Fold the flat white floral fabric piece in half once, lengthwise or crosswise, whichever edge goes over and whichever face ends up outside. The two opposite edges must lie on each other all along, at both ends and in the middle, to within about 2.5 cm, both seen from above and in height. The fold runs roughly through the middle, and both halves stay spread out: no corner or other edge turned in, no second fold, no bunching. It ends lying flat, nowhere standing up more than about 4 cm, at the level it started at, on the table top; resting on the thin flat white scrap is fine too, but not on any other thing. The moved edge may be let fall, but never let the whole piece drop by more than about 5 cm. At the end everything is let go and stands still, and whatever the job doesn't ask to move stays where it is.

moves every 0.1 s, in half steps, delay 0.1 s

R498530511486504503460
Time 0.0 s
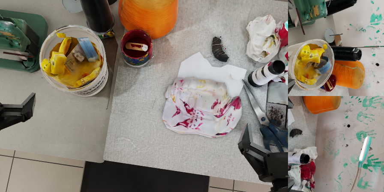C580 R567651267501524597600499500107e562613132 L435653287535555575590501457107e421626162

R498558521472510503460
R496540521480508504460e539536523
R496538521482506503460e552538529
R494562520474506503460
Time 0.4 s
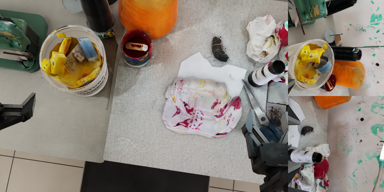C580 R567663269506541591600501493054e565619136 L435653287535555575590501457107e421626162

R494542520480506504472
R495542517480508504488e524546540
R499558515474510503500e526554552
R497546515480504502500
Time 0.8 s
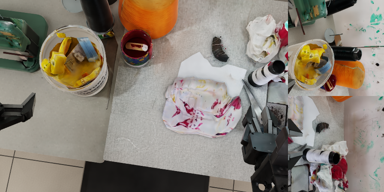C580 R566675272511558581599501486027e568629144 L435653287535555575590501457107e421626162

R497544515480506504500
R498554511476510505500e500546551
R498548513480508504500e508540551
R502524510490502500500
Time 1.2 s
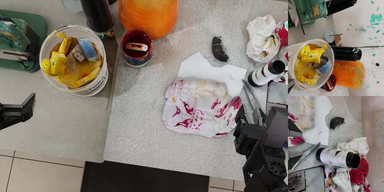C580 R566685273513570570598501481027e568637153 L435653287535555575590501457107e421626162

R501520506492502500500
R501526504488504502500
R499526504488504502500e514516528
R501518506492504502500e525510524
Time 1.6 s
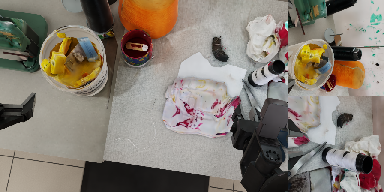C580 R566690274514575564597501478027e568641158 L435653287535555575590501457107e421626162

R503518504494502499500
R500516502494502501500
R498516500494502501500
R500514502494502501500e518506517
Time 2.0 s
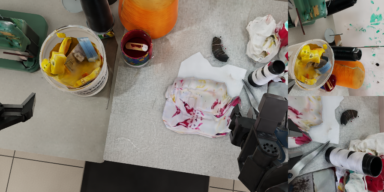C580 R566693274515578561597500476027e570643161 L435653287535555575590501457107e421626162

R500514502494502501500e526504517
R505508503
hold
hold
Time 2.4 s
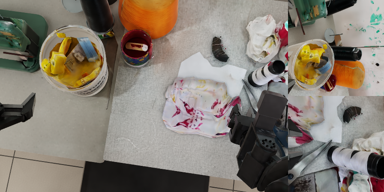C580 R566695274515580559597500475027e572644163 L435653287535555575590501457107e421626162

hold
R496506503
R495510505
R495512505
R497508505e522498508
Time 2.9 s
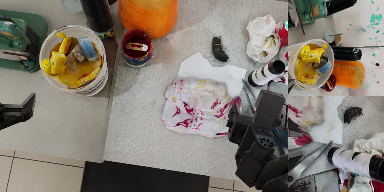C580 R565697275515580559597500476027e573644164 L435653287535555575590501457107e421626162

R498510500e527496505
R500514500
R498518498
R500516500
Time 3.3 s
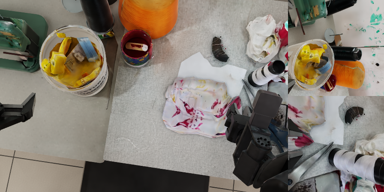C580 R565699275515580559597500475027e576643165 L435653287535555575590501457107e421626162

R502514500
R502516500e519496504
R500500500
R500500500500500500500
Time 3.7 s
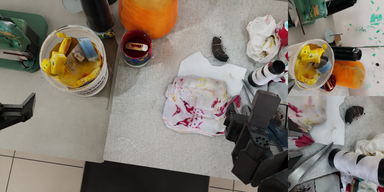C580 R565700276515579559597500475027e578643165 L435653287535555575590501457107e421626162

hold
hold
R499504496500500500473
R499502496500500500473
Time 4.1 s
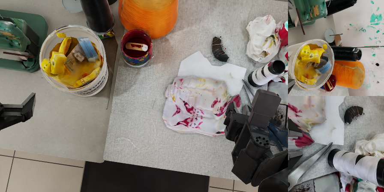C580 R565700277515579560597501475022e578643165 L435653287535555575590501457107e421626162

R499504496498500500484
R497504496498500500491
R500502498498500500491
R500502498500500500491
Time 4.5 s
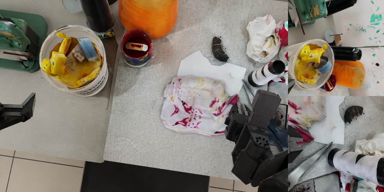C580 R565700276515579560597501475009e578643165 L435653287535555575590501457107e421626162

hold
hold
hold
hold
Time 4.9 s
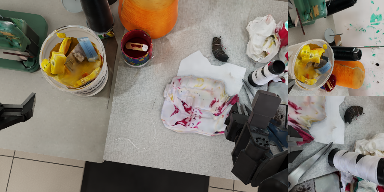C580 R565700276515579560597501475009e578643165 L435653287535555575590501457107e421626162

R496480499500496498491
R490458500502494498491
R482424510507494495492
R474404513513494493492
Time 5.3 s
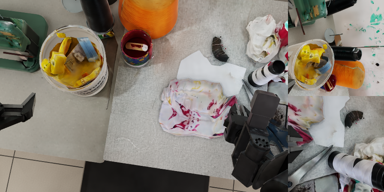C580 R563695275514579560598499478009e578643165 L435653287535555575590501457107e421626162

R452396517512492489492
R438398516509492484492
R417406524508490480492e454540570
R409420524503490475492e433542586
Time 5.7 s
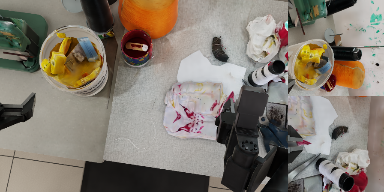C580 R552676276521574563598486483009e570647172 L435653287535555575590501457107e421626162

R409448524502490477492
R417470522502492481492
R426484516500492482492
R427500514501492484492
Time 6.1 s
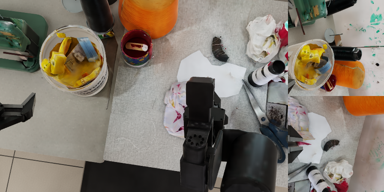C580 R535669279530571564595469490009e558652184 L435653287535555575590501457107e421626162

R429514514501494484492
R439516512499494486492
R443526511498494492492
R449538512499496494492e487500519
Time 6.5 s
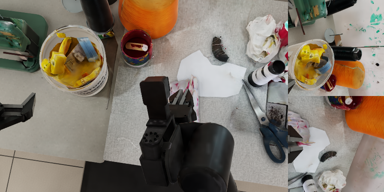C580 R522674281534568565591460495009e552653190 L435653287535555575590501457107e421626162

R457536508499496494492e491500518
R463540507498500498492
R471544510496502501492
R479538508
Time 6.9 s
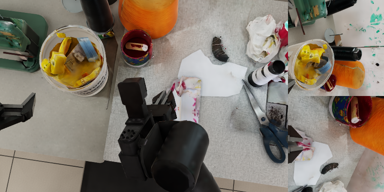C580 R514684282535570563590457497009e551653194 L435653287535555575590501457107e421626162

R485528507498502500492
R489526506
R493526503496502501492
R494528501
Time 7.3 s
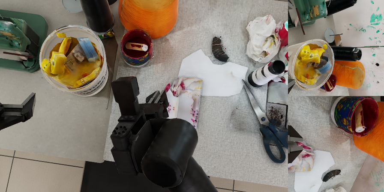C580 R511688283535570562591458497009e551653196 L435653287535555575590501457107e421626162

R500524500
R500520498496502499491
R502518500
R500518502
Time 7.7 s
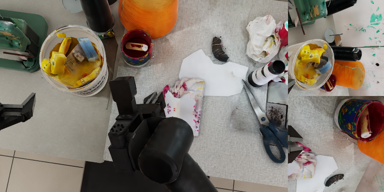C580 R511692282536572560590457498009e551653198 L435653287535555575590501457107e421626162

R499510506500502502492
R499506506
R501500506
R501496506
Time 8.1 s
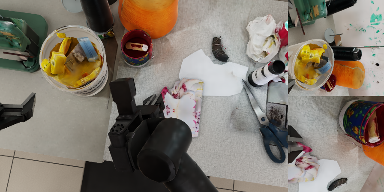C580 R510696282535573559590457498009e551654198 L435653287535555575590501457107e421626162

R502494508
R501494506
R501494506
R501494506
R501494506
R501496504
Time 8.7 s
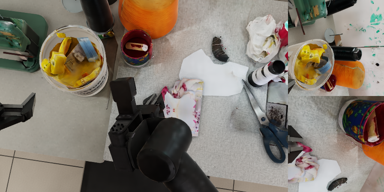C580 R510695283536572559591458498009e551654198 L435653287535555575590501457107e421626162

hold
hold
hold
R500500500498500500524
R500500500498500500524
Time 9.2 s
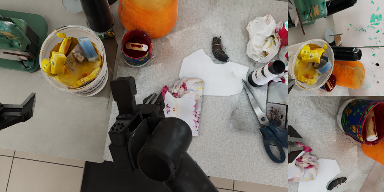C580 R510695283536573559591458497013e551654198 L435653287535555575590501457107e421626162

R500500500500500500518
R500502500500500498505
R500502498
hold
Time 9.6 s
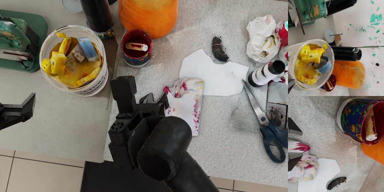C580 R511695283536572559590457497031e551654199 L435653287535555575590501457107e421626162

hold
R525460493503500514500
R548418487507502525500
R579408485510506529500e538496432
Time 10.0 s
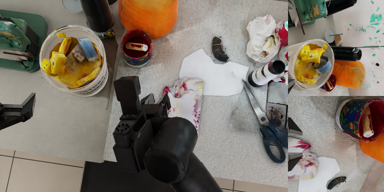C580 R514687282529574560594466497031e555653194 L435653287535555575590501457107e421626162

R585418477508504529500e537492428
R595424473508504529500
R597424477509504527500
R565456487505506513500
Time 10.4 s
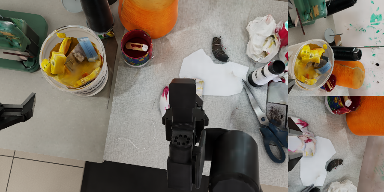C580 R531670277512576564599489495031e563652184 L435653287535555575590501457107e421626162

R528488497
Re508500498
Re510500500
hold
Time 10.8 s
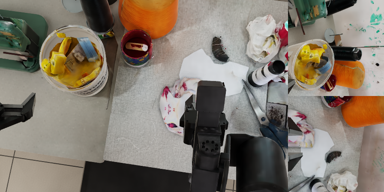C580 R534668277513575564599490492031e565651181 L435653287535555575590501457107e421626162

hold
hold
hold
hold
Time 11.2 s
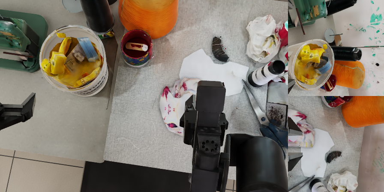C580 R534669277513575564599490493031e566651181 L435653287535555575590501457107e421626162

hold
hold
hold
hold
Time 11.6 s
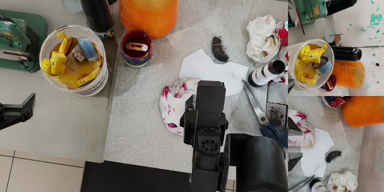C580 R534669277513575564599489492031e566651181 L435653287535555575590501457107e421626162

hold
hold
hold
hold
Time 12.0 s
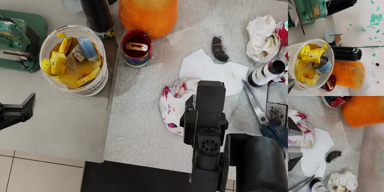C580 R534669277513575564599489493031e566651181 L435653287535555575590501457107e421626162

done
